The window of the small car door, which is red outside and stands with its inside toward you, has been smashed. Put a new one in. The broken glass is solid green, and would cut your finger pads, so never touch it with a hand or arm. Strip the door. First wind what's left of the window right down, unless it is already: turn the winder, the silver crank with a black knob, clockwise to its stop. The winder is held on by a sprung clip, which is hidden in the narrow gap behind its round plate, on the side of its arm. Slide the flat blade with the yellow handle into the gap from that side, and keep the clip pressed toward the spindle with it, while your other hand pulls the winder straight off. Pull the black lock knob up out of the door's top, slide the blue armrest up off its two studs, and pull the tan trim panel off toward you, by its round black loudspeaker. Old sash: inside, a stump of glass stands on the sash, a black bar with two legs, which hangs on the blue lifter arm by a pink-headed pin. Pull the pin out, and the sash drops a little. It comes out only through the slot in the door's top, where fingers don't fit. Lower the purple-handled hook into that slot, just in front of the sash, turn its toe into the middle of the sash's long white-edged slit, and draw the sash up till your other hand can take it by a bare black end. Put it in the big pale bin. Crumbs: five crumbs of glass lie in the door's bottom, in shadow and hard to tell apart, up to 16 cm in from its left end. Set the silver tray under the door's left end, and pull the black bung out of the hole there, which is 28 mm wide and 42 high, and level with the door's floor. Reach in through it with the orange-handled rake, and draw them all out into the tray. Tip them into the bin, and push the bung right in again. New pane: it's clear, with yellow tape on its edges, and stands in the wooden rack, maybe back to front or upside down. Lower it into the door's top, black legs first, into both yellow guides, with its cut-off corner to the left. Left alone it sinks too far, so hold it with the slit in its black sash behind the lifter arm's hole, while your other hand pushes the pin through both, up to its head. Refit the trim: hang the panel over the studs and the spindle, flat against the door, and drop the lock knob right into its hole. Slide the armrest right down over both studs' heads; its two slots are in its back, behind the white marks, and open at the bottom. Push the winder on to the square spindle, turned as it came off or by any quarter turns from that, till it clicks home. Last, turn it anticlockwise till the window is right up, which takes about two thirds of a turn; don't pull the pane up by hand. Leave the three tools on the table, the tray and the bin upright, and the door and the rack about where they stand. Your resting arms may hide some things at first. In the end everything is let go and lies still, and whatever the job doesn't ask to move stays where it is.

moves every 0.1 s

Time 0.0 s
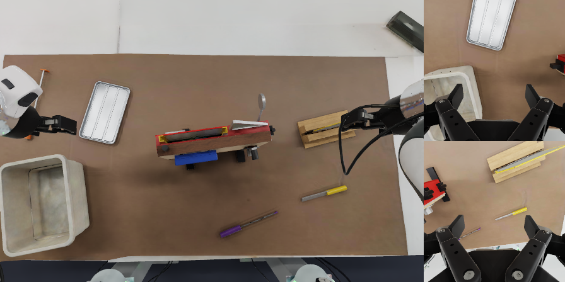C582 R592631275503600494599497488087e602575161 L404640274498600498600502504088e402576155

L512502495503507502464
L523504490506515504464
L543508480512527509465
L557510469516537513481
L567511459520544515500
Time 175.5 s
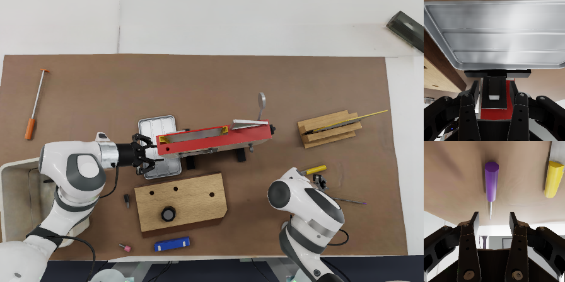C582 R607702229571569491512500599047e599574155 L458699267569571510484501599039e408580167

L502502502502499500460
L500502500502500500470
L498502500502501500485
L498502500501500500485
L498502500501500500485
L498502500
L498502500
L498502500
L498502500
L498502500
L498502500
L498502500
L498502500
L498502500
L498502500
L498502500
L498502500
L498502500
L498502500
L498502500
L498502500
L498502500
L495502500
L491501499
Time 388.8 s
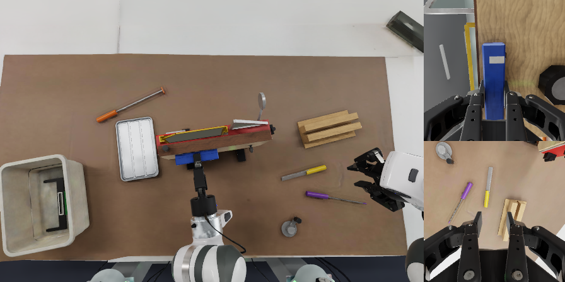C582 R591637248496600508460491591039e613574124 L491662263485497599499600503027e447589123

L496508500498498499523
L496508500498498499523
L496507499498499500515
L500503497
L503500495
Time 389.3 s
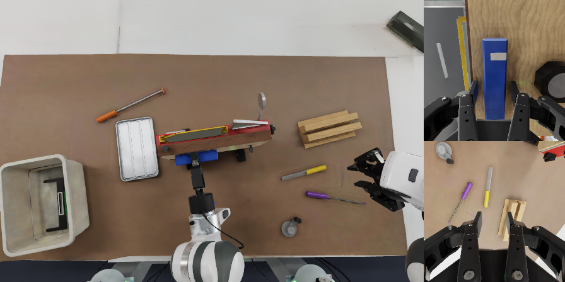C582 R591637248496600508460491591039e613574124 L489664264483499599500600501050e448589124

L504500494
L503499495
L502498496
L500498498
L498498499
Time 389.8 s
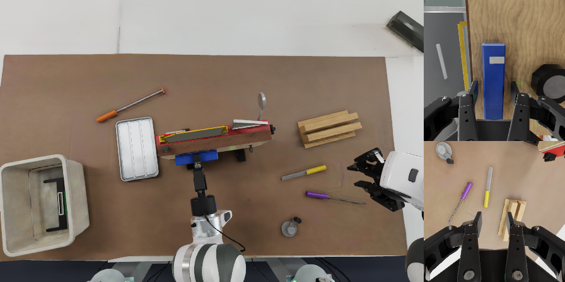C582 R591637248496600508460491591039e613574124 L491664263484499599500600501050e447589124

L497498500
L498498492
L499498483
L501499471
L502501463
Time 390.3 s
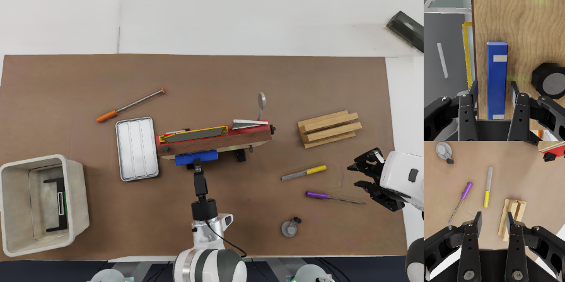C582 R591637248496600508460491591039e613574124 L491663260484499599501600502050e446589122

L505502449493502508500
L506504439485504516500
L506505437477505523500
L503511450476505522500
L503518452471506527500
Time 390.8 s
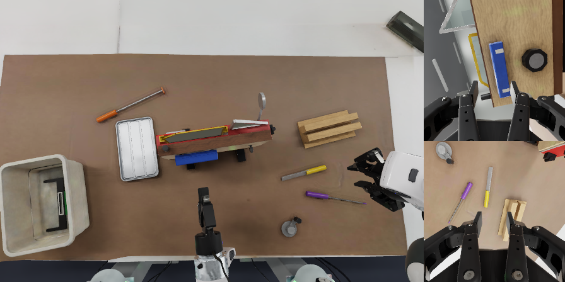C582 R591637248496600508460491591039e613574124 L495660237488511599480597487050e429582114

L501521468477505521500
L505516463475507525500
L506511470480507520500
L508508461477509525500
L507504468482508520500
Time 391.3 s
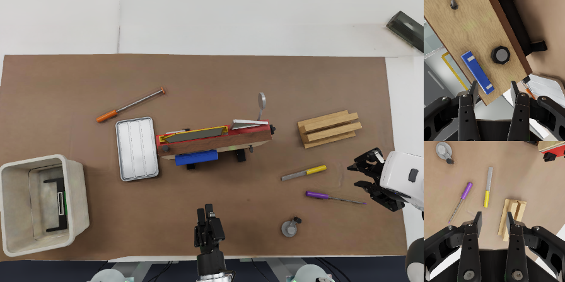C582 R591637248496600508460491591039e613574124 L497665224486538592453579460050e417578115

L515505464477514525500
L523506462473518529500
L541516472468527532500
L556525483464533532500
L566538495462536530500
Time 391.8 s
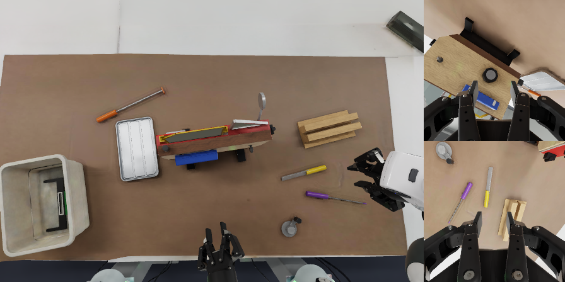C582 R591637248496600508460491591039e613574124 L505666211490560580422544457050e411577117

L571548502460536528500
L575554504459539525500
L578555503459541523500
L578552502460543519500
L578548501461545516500
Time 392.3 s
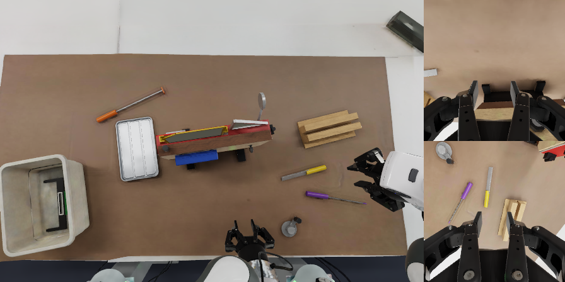C582 R591637248496600508460491591039e613574124 L530682211498590543400498500050e424580154

L576543501463544512500
L574540500464544509500e549569593
L564533499469537507500e546568574
L555526500474530505500
L538516501483518503500
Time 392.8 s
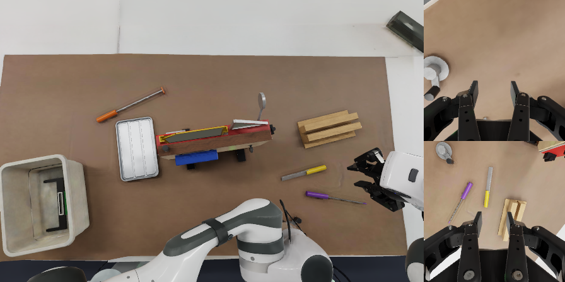C582 R591637248496600508460491591039e613574124 L551696210499600507414496550050e437598182

L525507503490509501500
L514499504495503500500
L506494506
L503492507
L502493507
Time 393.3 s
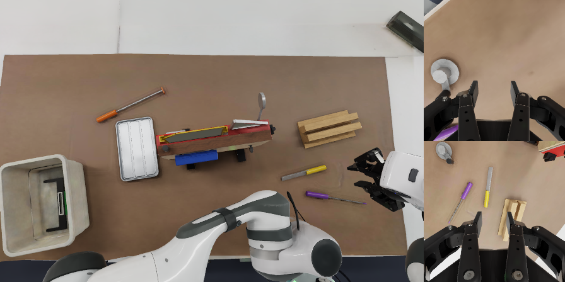C582 R591637248496600508460491591039e613574124 L555697210498600501416498555050e442604186

L502495505
L501498503
hold
L501503499
L501503499
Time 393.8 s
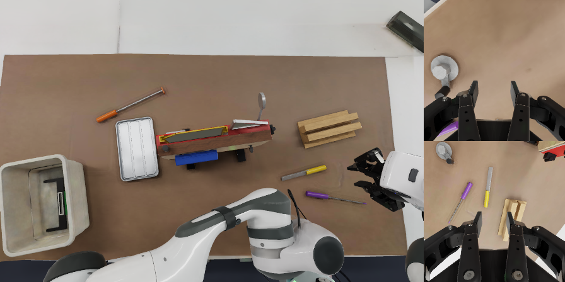C582 R591637248496600508460491591039e613574124 L556696211498600501416498555050e442604186

L501502499
hold
hold
hold
hold
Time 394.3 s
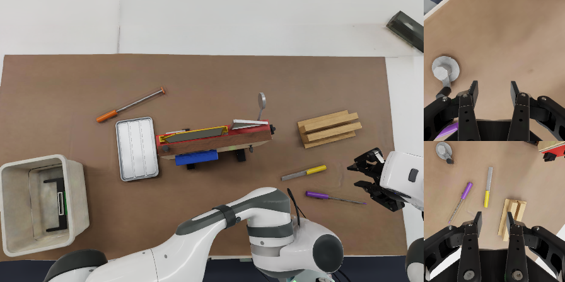C582 R591637248496600508460491591039e613574124 L556696211499600500416499555050e442605186

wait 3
L507504495
L514508490
L522512484
L528515481501500499500
L530517482
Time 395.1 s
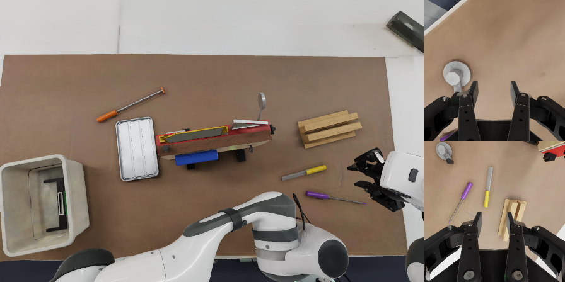C582 R591637248496600508460491591039e613574124 L561699205499600497418501557050e445607186

L531518485503499500500
L532518487504498500500
L532517488504498500500
L531517488504497500500
L531516489504497500500
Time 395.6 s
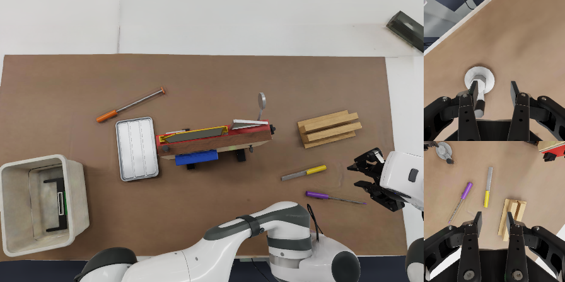C582 R591637248496600508460491591039e613574124 L571704197500600497419502558050e453614184

L525516493504497500500
L520516497504497500500
L513517502504497500500
L508518505504497500500
L506516506504497500500
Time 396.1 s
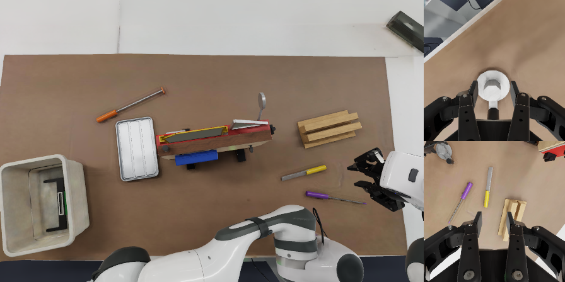C582 R591637248496600508460491591039e613574124 L575711195499600497419501558050e458620183

L506513506504497499500
L507511506505497499500
L508510505505497498500
L509507505505497498500
L509505504505497498500
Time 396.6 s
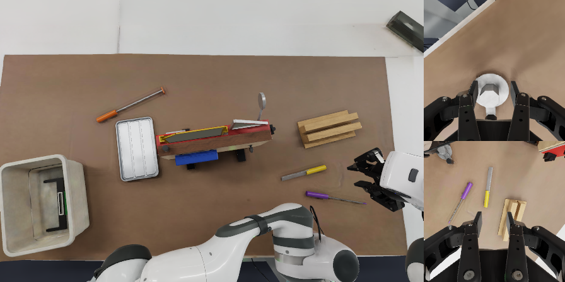C582 R591637248496600508460491591039e613574124 L574714195498600496418500558050e459621184

L509503505505497498500
L509501505505497498500
L509501505505498498500
L509501505505498498500
L507501503504498498460
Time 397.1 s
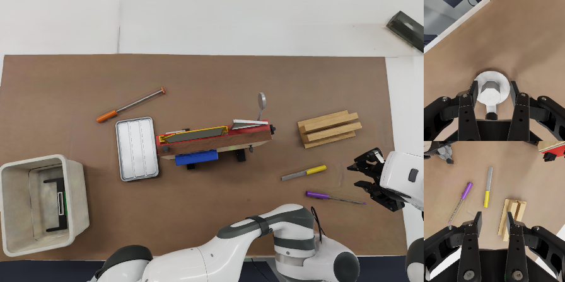C582 R591637248496600508460491591039e613574124 L576714196499600499418500557049e460622183

L505501502502498499460
L502501501501499499460
L501500502500500500468
L500500502500500500473
L499500501500500500473
